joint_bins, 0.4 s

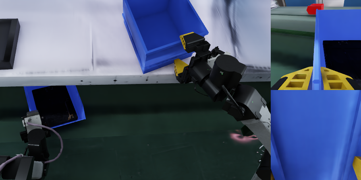R joints 50 105 135 -36 29 92, 380 -78 535, 93 35 -11, -9 -6 -99, 89. L joints -6 94 19 61 -23 -3, 387 425 124, 93 29 -22, 29 -96 -4, 7. Camera -123 194 1074, 55 -17 -82, -12 -98 13

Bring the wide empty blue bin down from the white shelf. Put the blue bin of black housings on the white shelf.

128 128 129 126 128 127 196 128 127 128 127 128 128 0
